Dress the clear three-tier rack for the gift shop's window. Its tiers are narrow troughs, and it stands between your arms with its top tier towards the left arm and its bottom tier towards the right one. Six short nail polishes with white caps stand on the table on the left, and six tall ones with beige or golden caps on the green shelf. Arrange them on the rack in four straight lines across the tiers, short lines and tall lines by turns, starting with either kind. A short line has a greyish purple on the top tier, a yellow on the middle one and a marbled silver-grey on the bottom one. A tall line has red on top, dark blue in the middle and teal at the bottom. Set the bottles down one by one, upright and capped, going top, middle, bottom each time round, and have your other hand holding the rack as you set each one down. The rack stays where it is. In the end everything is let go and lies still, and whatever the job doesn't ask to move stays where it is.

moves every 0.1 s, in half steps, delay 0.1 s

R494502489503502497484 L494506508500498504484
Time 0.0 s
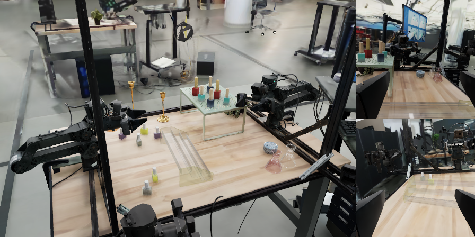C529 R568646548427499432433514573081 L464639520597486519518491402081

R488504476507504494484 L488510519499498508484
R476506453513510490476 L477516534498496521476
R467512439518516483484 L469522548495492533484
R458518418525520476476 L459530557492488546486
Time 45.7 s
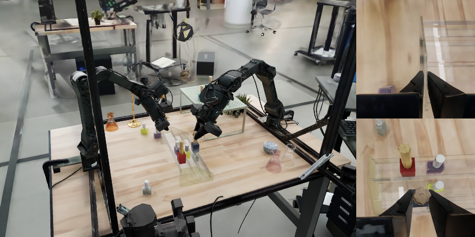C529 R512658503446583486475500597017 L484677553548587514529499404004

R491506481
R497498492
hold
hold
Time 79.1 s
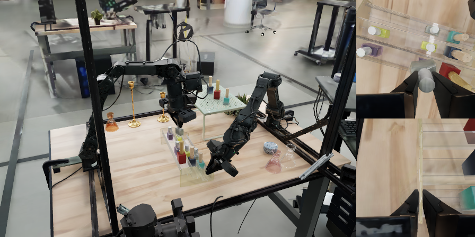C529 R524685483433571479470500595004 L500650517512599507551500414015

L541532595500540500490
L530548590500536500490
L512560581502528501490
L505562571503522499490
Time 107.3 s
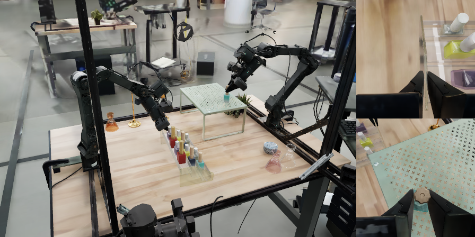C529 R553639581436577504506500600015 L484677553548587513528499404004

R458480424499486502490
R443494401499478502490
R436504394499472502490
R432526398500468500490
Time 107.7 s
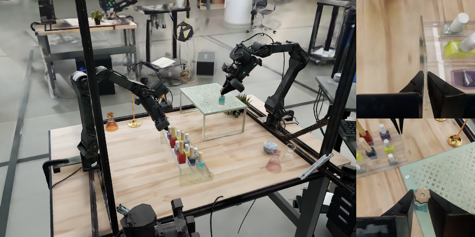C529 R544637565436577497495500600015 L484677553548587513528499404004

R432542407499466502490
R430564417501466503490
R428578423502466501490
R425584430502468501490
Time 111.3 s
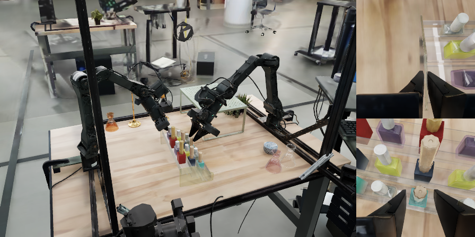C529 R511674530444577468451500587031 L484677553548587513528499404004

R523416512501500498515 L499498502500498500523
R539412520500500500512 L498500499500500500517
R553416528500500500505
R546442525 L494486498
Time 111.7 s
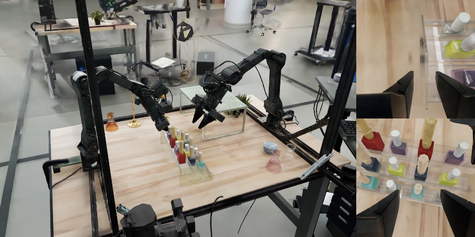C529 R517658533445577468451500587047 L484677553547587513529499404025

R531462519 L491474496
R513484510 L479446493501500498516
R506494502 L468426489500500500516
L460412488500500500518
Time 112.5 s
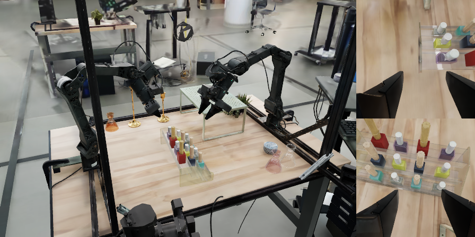C529 R522650537445577469451500587049 L474654551547587514530499404049

L498492499
hold
hold
hold
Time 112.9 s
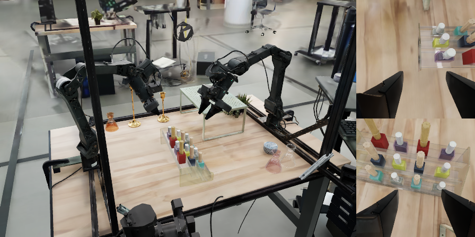C529 R522650537445577469451500587049 L474652550547587513529499404049

hold
hold
hold
hold
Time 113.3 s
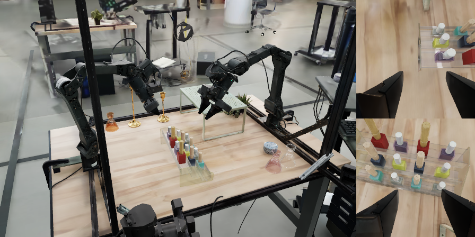C529 R522650537445577469451500587049 L474652550547587514529499404049

hold
hold
hold
hold
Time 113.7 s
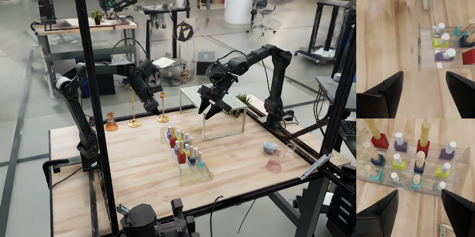C529 R522650536445577469451500587049 L474652550547587513529499404049

hold
hold
hold
hold
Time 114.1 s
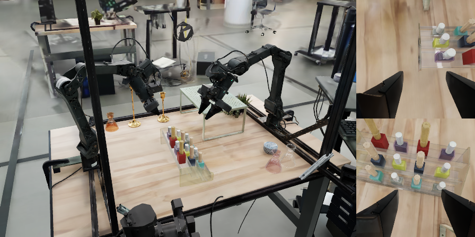C529 R522650536445577469451500587049 L474652550547587513529499404049

done
